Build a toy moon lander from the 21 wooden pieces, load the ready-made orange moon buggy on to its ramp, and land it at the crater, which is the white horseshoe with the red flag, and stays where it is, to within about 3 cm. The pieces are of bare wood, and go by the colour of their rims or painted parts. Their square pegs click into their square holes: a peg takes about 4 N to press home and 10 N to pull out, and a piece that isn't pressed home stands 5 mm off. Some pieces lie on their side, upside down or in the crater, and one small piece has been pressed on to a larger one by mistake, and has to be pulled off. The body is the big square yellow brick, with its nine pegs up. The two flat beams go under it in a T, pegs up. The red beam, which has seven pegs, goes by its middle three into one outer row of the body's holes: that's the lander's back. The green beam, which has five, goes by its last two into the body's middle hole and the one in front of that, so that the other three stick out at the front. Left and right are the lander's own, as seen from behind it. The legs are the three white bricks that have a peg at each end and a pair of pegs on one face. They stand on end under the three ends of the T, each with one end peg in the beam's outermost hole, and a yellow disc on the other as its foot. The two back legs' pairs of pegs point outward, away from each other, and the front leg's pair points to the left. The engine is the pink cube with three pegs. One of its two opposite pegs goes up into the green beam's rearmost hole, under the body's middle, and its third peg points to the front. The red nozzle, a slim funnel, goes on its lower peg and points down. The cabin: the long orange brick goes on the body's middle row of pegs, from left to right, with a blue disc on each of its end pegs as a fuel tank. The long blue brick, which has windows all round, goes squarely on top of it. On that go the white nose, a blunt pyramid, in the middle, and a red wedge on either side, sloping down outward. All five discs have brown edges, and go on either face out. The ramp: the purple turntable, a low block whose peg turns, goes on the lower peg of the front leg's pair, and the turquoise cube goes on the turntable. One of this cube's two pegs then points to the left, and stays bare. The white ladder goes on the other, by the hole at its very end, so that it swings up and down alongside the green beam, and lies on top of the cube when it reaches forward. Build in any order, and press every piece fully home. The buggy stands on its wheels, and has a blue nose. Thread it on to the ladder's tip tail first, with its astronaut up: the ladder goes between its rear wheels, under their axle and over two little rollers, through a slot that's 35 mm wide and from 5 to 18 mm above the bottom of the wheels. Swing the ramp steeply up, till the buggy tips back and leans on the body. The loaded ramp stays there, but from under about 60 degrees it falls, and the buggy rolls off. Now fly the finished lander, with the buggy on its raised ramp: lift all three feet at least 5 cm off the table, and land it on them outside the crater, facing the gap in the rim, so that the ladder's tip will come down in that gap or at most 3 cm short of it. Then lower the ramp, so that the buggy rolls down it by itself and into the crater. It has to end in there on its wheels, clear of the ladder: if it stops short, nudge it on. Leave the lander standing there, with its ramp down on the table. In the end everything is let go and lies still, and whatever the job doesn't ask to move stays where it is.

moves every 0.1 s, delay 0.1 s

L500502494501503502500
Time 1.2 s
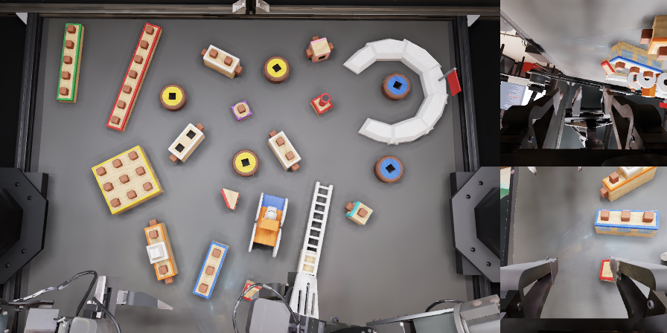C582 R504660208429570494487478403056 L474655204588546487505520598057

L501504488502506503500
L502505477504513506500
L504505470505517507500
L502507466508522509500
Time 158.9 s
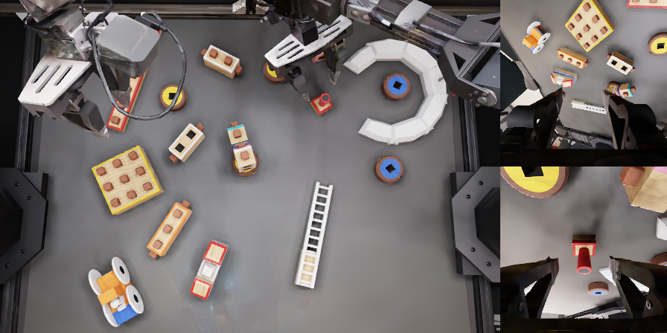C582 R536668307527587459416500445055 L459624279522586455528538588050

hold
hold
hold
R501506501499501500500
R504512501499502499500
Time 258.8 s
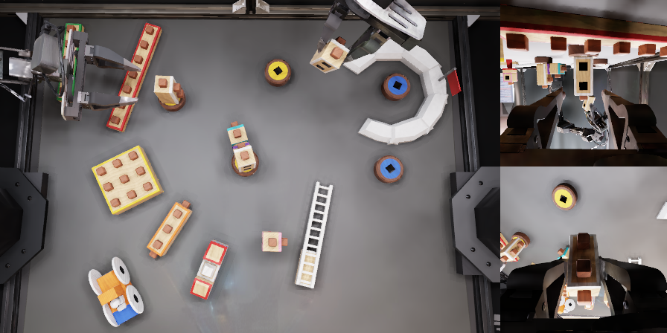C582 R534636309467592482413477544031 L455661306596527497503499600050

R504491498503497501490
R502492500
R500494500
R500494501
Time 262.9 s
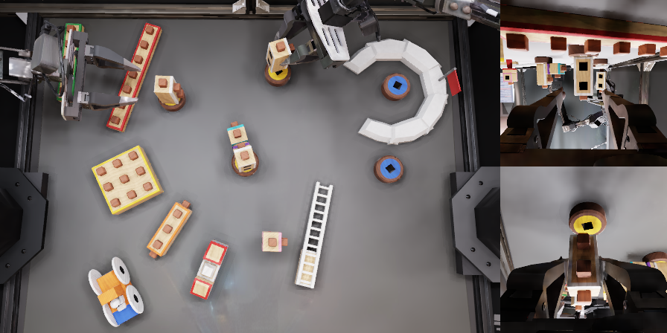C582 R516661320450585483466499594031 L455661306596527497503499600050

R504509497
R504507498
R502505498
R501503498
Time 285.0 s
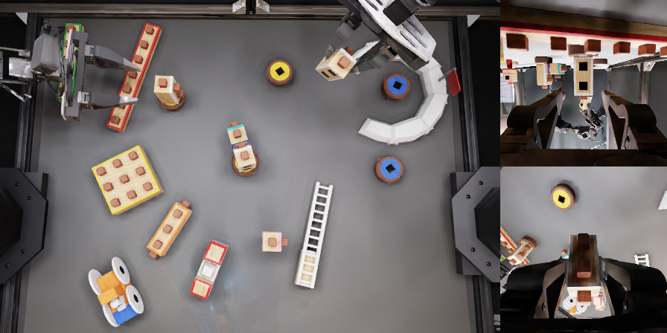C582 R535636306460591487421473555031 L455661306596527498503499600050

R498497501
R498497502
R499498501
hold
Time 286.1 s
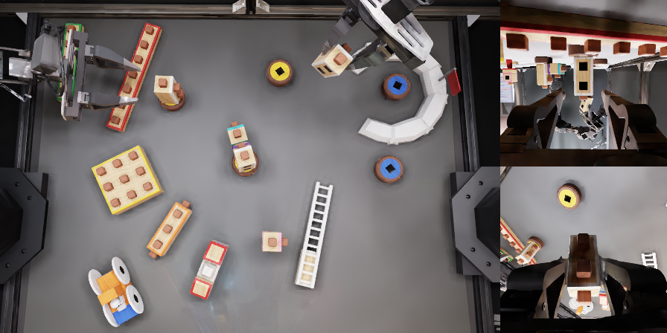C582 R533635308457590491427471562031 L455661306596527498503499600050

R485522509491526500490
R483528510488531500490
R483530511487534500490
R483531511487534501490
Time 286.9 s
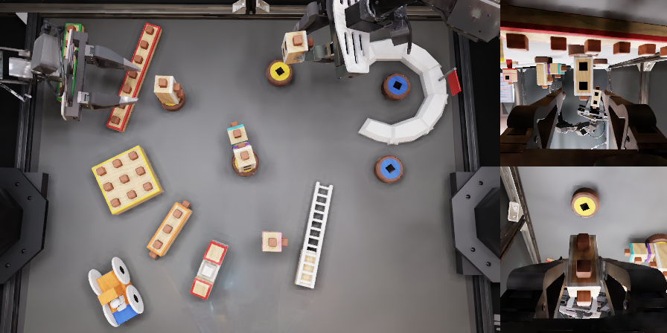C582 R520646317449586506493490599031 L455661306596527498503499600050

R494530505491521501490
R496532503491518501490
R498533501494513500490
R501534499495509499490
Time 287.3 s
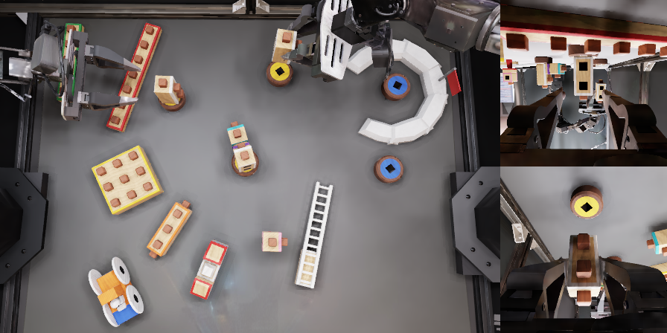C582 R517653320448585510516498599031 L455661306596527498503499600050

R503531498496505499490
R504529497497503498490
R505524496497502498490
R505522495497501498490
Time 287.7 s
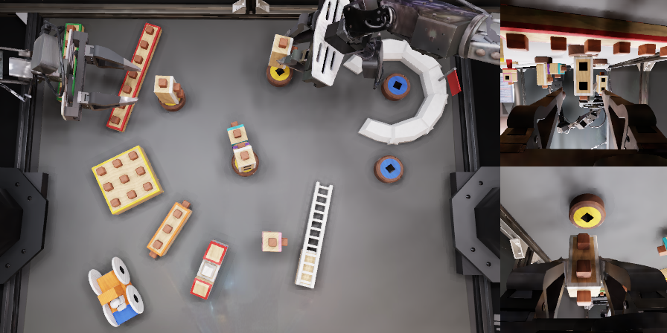C582 R517659320448584512521499598031 L455661306596527498503499600050

R505516495498500498490
R505514496498500498490
R506512497498501498490
R506512497498501497490
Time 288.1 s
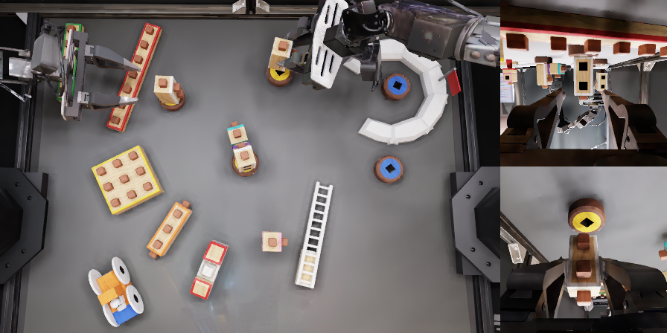C582 R517660320447584511521500598031 L455661306596527498503499600050

R506513496497501497490
R505511495498500498490
R504509496
R502505498
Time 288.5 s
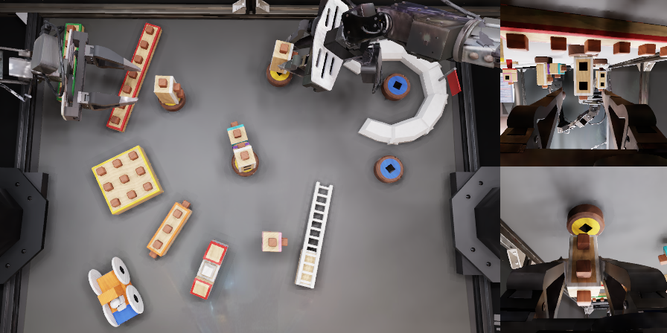C582 R518663319449585510521501598031 L455661306596527498503499600050

hold
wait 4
R502501501
hold
R501501500
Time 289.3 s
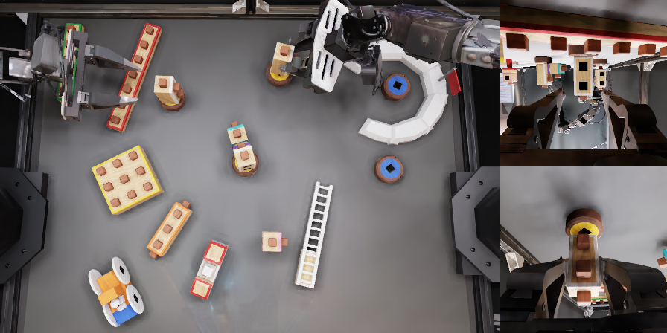C582 R518663319449585510521501598031 L455661306596527498503499600050

R501504500499500499490
R501507500
R501506500
R501504501499500499490
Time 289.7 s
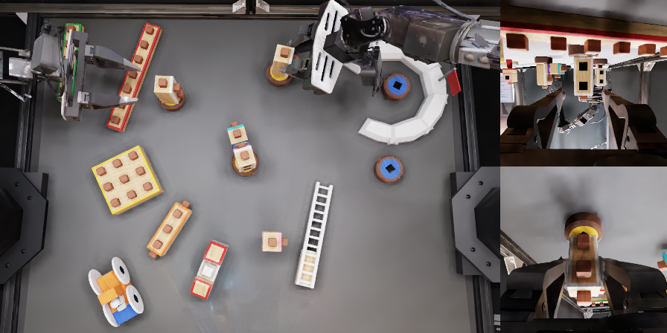C582 R518664319449586510521501598031 L455661306596527498503499600050

R502507500
R502508500
R501506501
R502506500
R502507500
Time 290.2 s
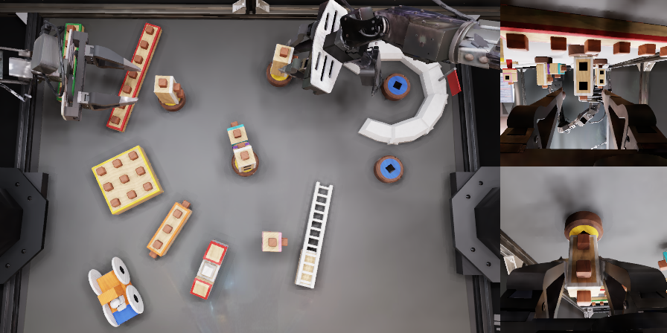C582 R518664319449586510521501598031 L455661306596527498503499600050

R503507499
R502506500
R502506499
R503507500
R502507500
R503507500
R502507500
R503507499
R503507499
R502507499
R502507500
R502501501
R501497501500500500490
R501497502
R501497502501500500490
R501498502
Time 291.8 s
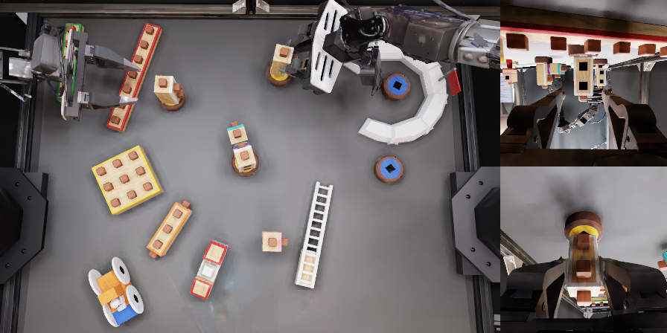C582 R518664319450586510520501598031 L455661306596527498503499600050

R501499501
R501501501
R501503500499500500490
R502506499
R502507500499500499490
R502507499
R503507500
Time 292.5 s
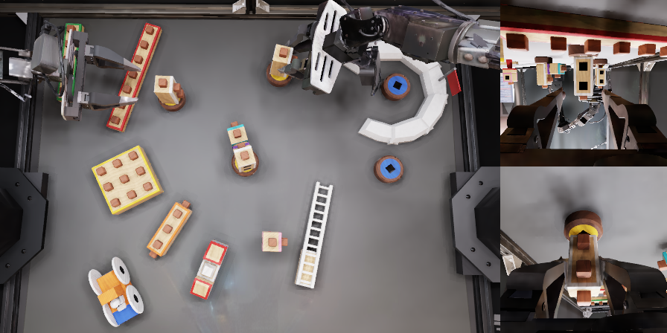C582 R517664319449586509520501598031 L455661306596527498503499600050

R503507500
R503508500
R503507500
R502506500
R503506500
R502506500
R503507500
R503507500
R502505500
R502506500
R503507500
R502501501
R501495502501500500490
R502497502
R502497502
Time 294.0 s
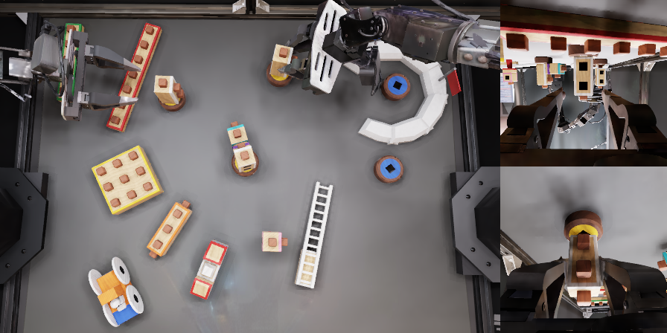C582 R517664319449586509520501598031 L455661306596527498503499600050

R502498502
R502498502
R502501501
R502502501500500500490
R502505500499500499490
R503507500
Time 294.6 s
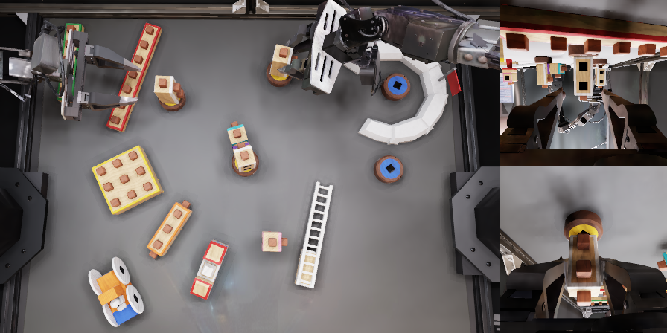C582 R517664319449586510520501598031 L455661306596527498503499600050

R503507500
R503506500
R503506500
R503507500
R503506500
R503507500
R503507500
R503507500
R503507500
R503507500
R503507500
R503507500
R503507500
R503507500
R503507500
R501502499
R499496499500500500490
R500497499
R500497500
R500496501
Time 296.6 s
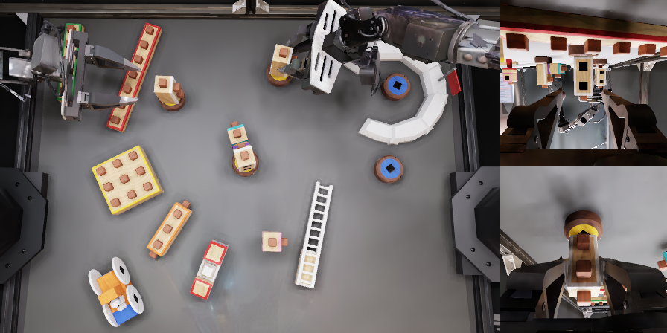C582 R517664319449586510520501598031 L455661306596527498503499600050

R500497501
R500496501
R500498500
R500497500
R500497500
R500497500
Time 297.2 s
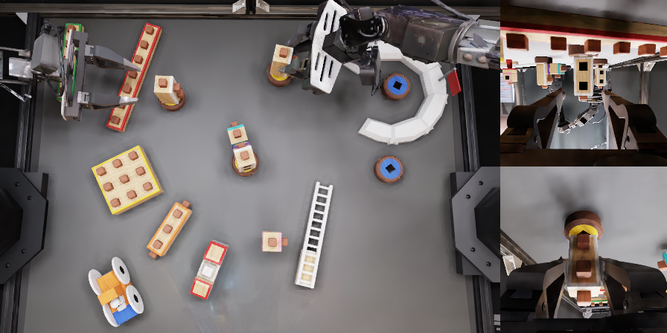C582 R518664319450586509520501598031 L455661306596527498503499600050

R499498500
R499498501
R499498501
R499497502
R499497501
R499498501
R500498502
R502497502
R501497502
R501498502
R501500502
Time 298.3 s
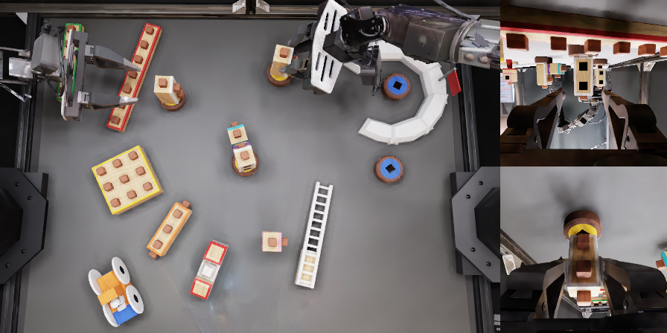C582 R518664319450586509520501598031 L455661306596527498503499600050

R501501502
R501501502
R501503501500500499490
R503507500
R502508501499500499490
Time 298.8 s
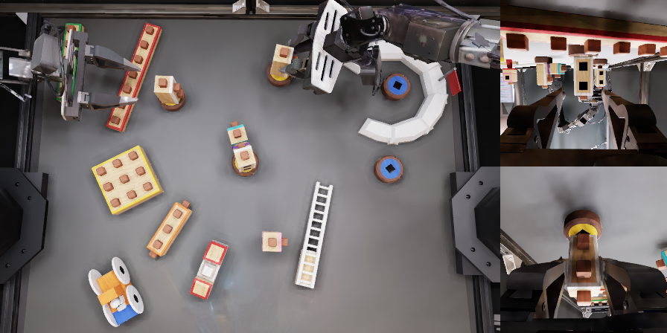C582 R518664319450586509520501598031 L455661306596527498503499600050

R502509499
R502508499
R502507500
R503509500
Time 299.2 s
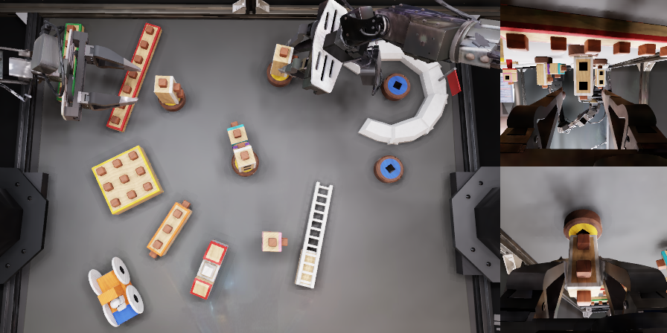C582 R518664319449586509520501598031 L455661306596527498503499600050

R503509500
R503508500
R502507499
R502506499
R502506499
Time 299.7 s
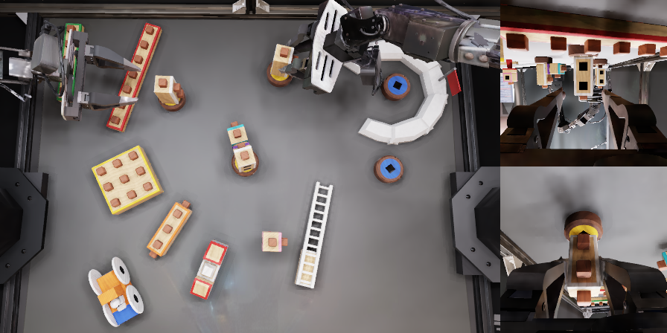C582 R518664319449586509520502598031 L455661306596527498503499600050

R501505499
R502505500
R501505499
R502505499
R501504499
R502503500
R502504499
R502504500
R502503500
R502504500
R502504499
R501499499500499499490
R500493501501500500490
R501494502
R502495502
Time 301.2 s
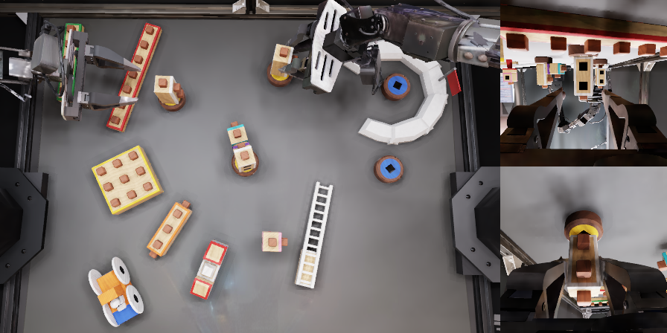C582 R518664319450586509520501598031 L455661306596527498503499600050

R501495502
R501495502
R501496502
R501496502
R502498501
R503502500
R501504499500500499490
R501506499
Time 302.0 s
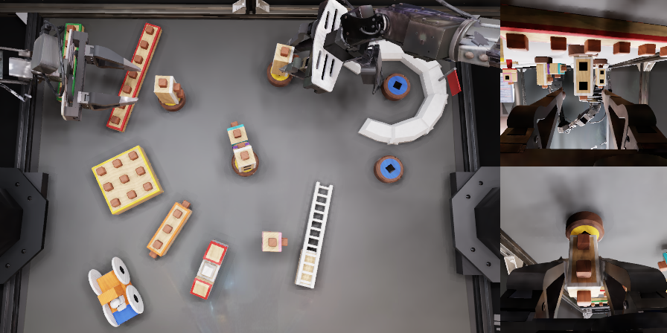C582 R518664319450586509520501598031 L455661306596527498503499600050

R502505499
R501506498
R501505498
R501505498
R501505498
R501505498
R500504497
R501505498
R500504497
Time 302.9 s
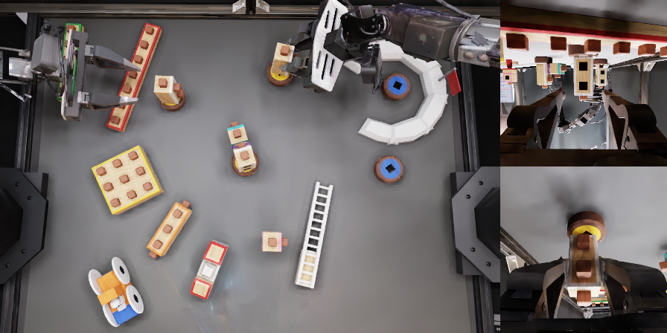C582 R518664320450586510520500598031 L455661306596527498503499600050

R501504498
R501504498
R500504498
R500504497
R500503498
R500503498
R501503498
R501503498
R500503498
R500503498
R500498499
R499493500500500501490
R498494498
R497495495
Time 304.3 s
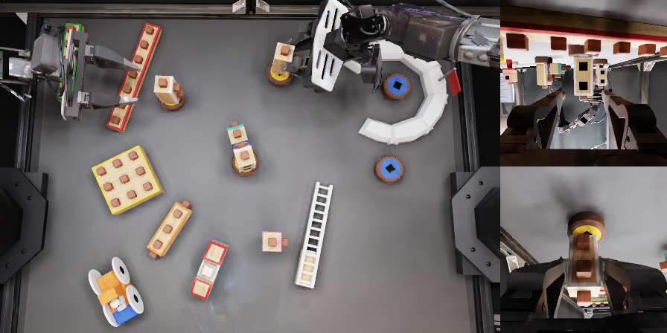C582 R518664320450586510520500598031 L455661306596527497503499600050

R497495495
R498495497
R498495497
R498496497
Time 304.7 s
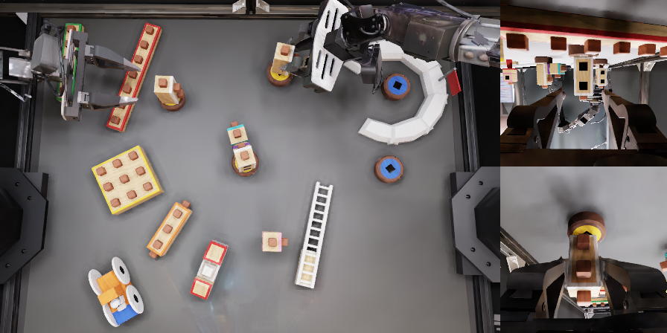C582 R518664320450586510520501598031 L455661306596527497503499600050

R498498496500498500490
R498500495
R498502496499499500490
R499504495498499499490
R499504495
R500505495
R499504496
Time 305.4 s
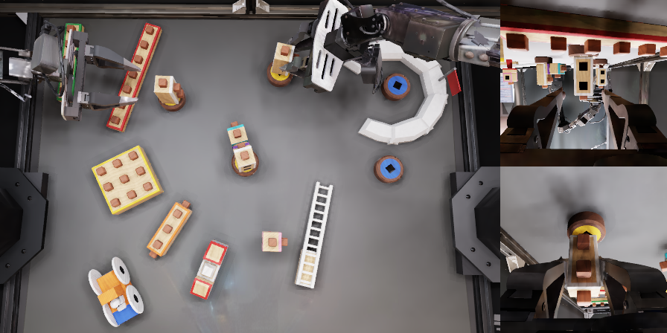C582 R518664320450586510520501598031 L455661306596527497503499600050

R500504495
R500504495
R499503496
R499504495
R499503496
R499504495
R500504495
R499504495
R500504495
R500504495
R500504495
R499503495
R499503496
R499503496
R500504495
R500504494
R499503496
R499503496
R499504495
R499503495
R500504495
R499504495
R499503495
R499504495
R499503495
R499504495
R500504495
R499504495
R499503496
R499503496
R500504495
R499497495
R499490495
R500477492501495499490
R501463492504491499490
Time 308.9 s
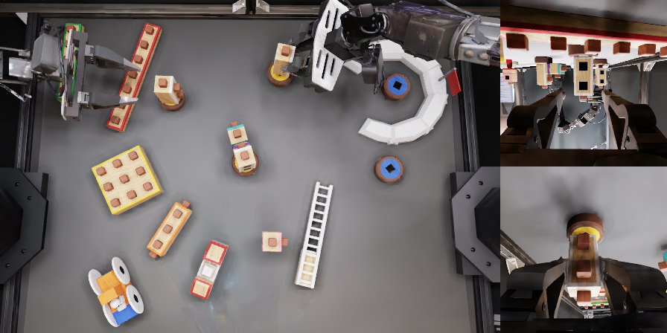C582 R520664318453588507517502598031 L455661306596527498503499600050

R504451488510482500490
R505444486515475501490
R508450484516472500490
R510457482516473499490
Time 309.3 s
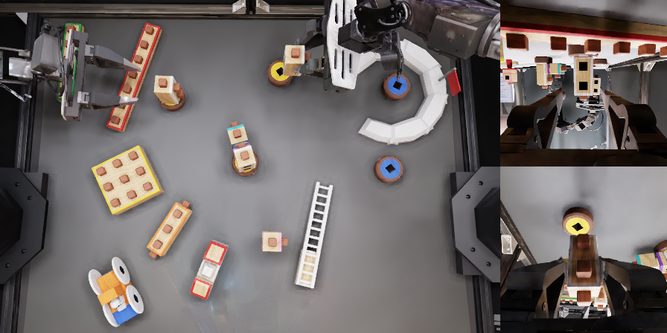C582 R523652314454588506492490599031 L455661306596527498503499600050

R511464483514475499490
R510467483513477500490
R509472486511481500490
R508476488510484500490
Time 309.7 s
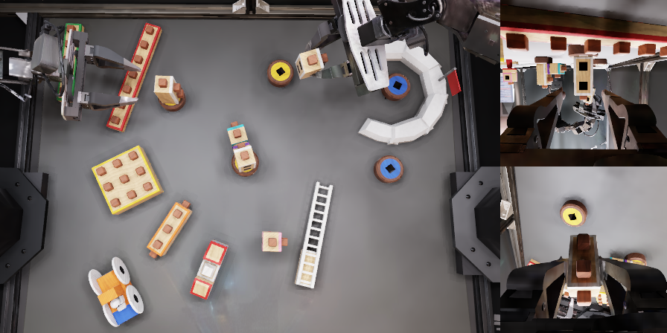C582 R529644309455589505465477591031 L455661306596527498503499600050

R506478489508487500490
R504479491507489501490
R502483491506490501490
R501484493505492502490
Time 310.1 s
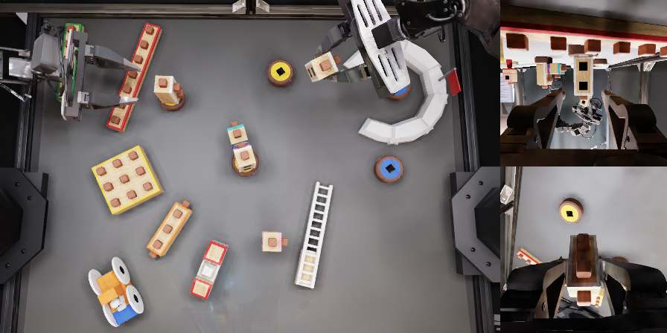C582 R532640306456590505452472583031 L455661306596527498503499600050

R500486494504494502490
R500487496504495502490
R498489496503496502490
R497488497502498502490
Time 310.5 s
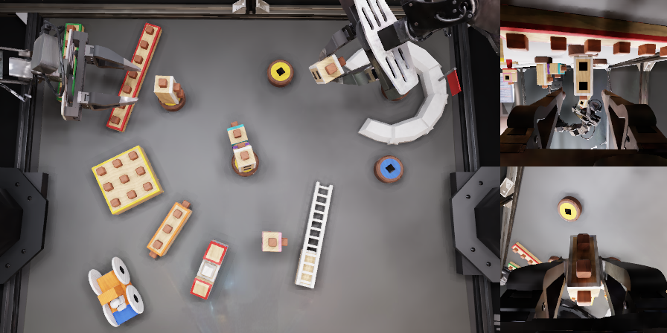C582 R533639305456590505448470580031 L455661306596527498503499600050

R497490498502499502490
R496489499502499503490
R496489499502499503490
R496490499502499503490
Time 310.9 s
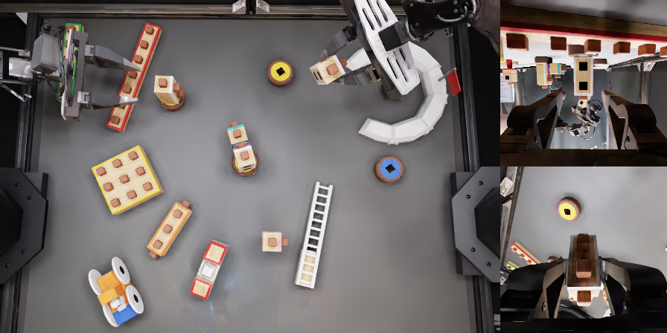C582 R533639305456590505447470579031 L455661306596527498503499600050

R496491498
R497495499
R497497499
R498498500
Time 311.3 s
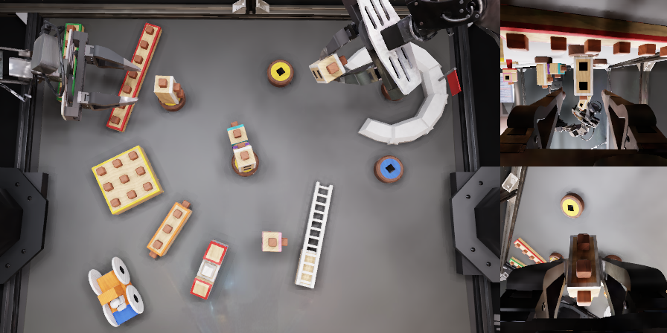C582 R533637305455589506447468579031 L455661306596527497503499600050

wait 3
R499498500
hold
R495503505497500499490
R490507510493500498490
R484517518487500497490
R481524523484500496490
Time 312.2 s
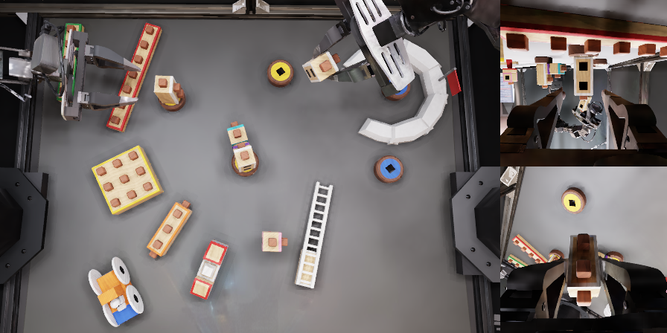C582 R528638306455590500445473579031 L455661306596527497503499600050

R486520522487501497490
R487523521486500498490
R486526521485500499490
R489524520486500499490
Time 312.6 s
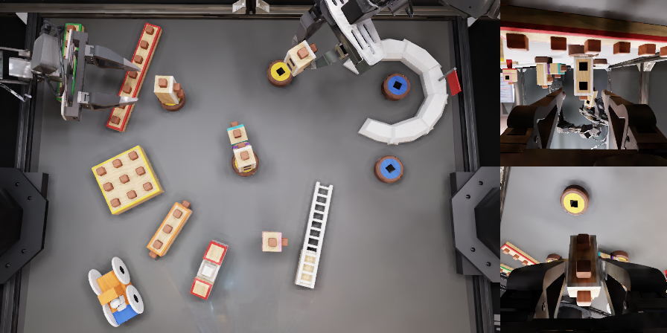C582 R522646313458590484444488582031 L455661306596527497503499600050

R493524518488500499490
R493523514490500500490
R496521511492501500490
R499518508494501500490
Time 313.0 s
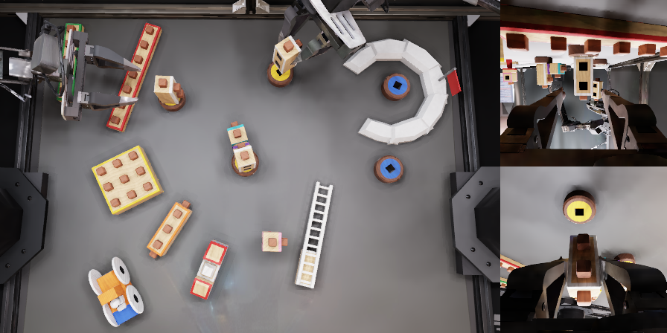C582 R518655317459587473443499582031 L455661306596527497503499600050

R500515507496501501490
R501515506497501500490
R501510505
R502508504
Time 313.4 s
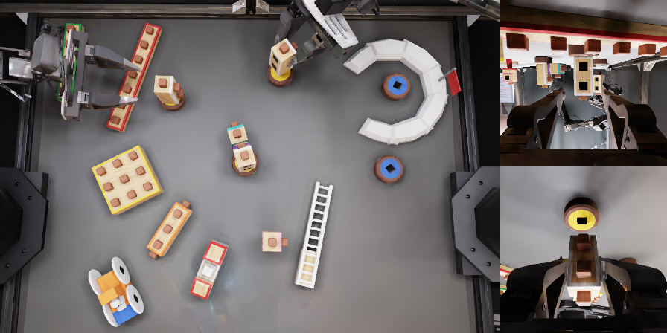C582 R518659318460586470442501582031 L455661306596527497503499600050

R503508504
R503509503
R504509502
R505510502
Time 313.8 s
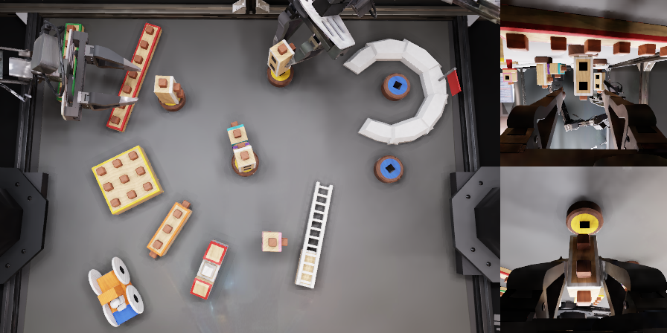C582 R517661319459586471442500582031 L455661306596527498503499600050

R506510501
R506509500
R505506500
R505505500
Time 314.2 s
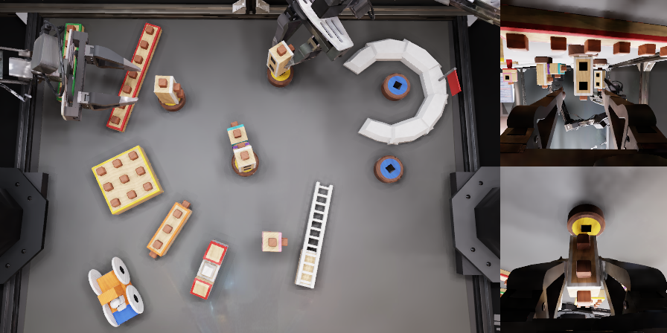C582 R517662319459586471442500582031 L455661306596527498503499600050

R505505500
R506504500
R506504500
R505503500
R502501500
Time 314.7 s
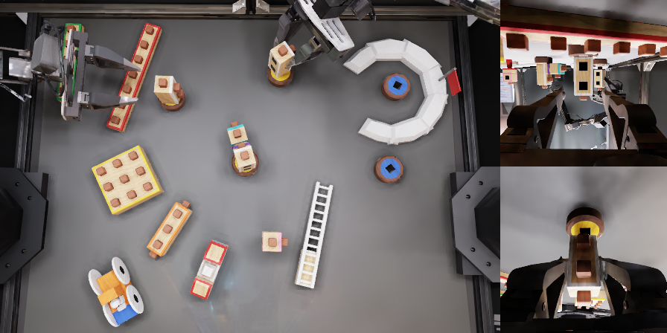C582 R518663319459586470443501582031 L455661306596527498503499600050

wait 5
R501500501
R501501501500499501490
hold
hold
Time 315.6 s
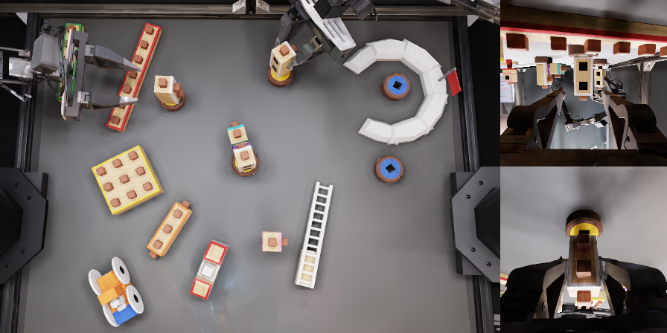C582 R518663319459586470443501582031 L455661306596527498503499600050

hold
R501501499
R501504500500499499490
R501507499
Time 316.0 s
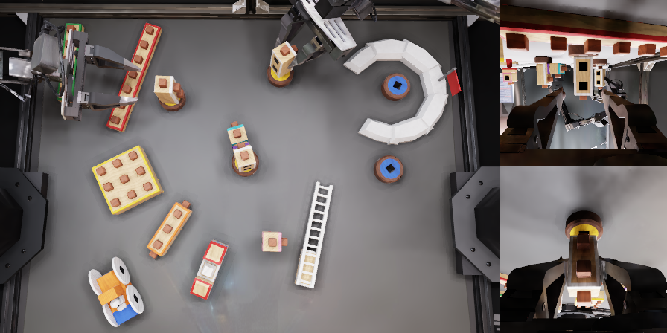C582 R519664319459586469443502582031 L455661306596527498503499600050

R500505500
R500505499499500499490
R501507499
R500504499
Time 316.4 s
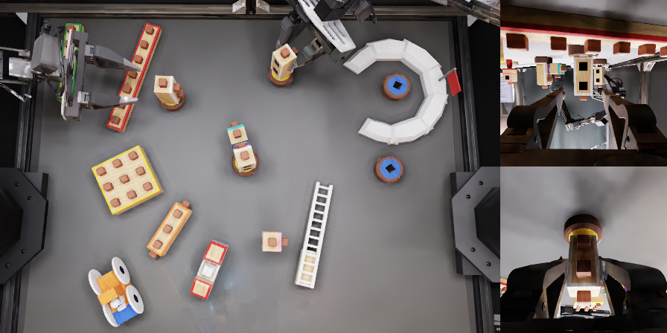C582 R519666319460586468443503582031 L455661306596527498503499600050

R500502500
hold
R500502500
hold
R501506499
R503510499500500499490
R502510498
R504512499500500498490
